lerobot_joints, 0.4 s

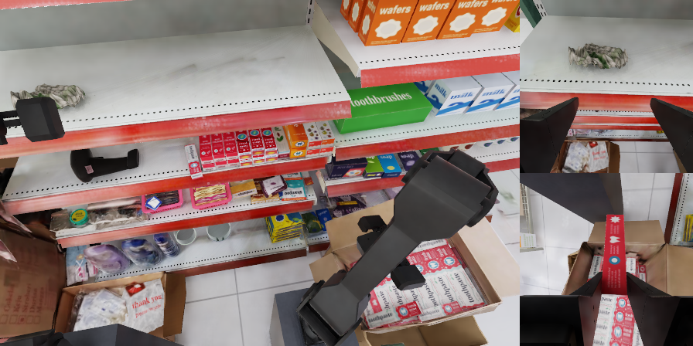R joints -57 116 50 -39 6 -149, 107 -431 -78, -23 16 -96, 97 6 -22, 23. L joints 1 70 74 -43 1 0, 354 231 289, 78 0 -63, 0 -100 1, 86. Camera -57 -113 619, 58 -9 -81, -17 -99 -1
{"right_j1.pos": -57.3, "right_j2.pos": 115.6, "right_j3.pos": 49.7, "right_j4.pos": -39.2, "right_j5.pos": 6.1, "right_j6.pos": -148.8, "right_grip.pos": 27, "left_j1.pos": 0.7, "left_j2.pos": 69.5, "left_j3.pos": 74.0, "left_j4.pos": -43.3, "left_j5.pos": 0.8, "left_j6.pos": -0.2, "left_grip.pos": 100}

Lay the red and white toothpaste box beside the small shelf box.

{"right_j1.pos": -43.7, "right_j2.pos": 91.8, "right_j3.pos": 41.7, "right_j4.pos": -46.8, "right_j5.pos": 1.3, "right_j6.pos": -135.4, "right_grip.pos": 22, "left_j1.pos": 0.7, "left_j2.pos": 69.5, "left_j3.pos": 74.0, "left_j4.pos": -43.3, "left_j5.pos": 0.8, "left_j6.pos": -0.2, "left_grip.pos": 100}
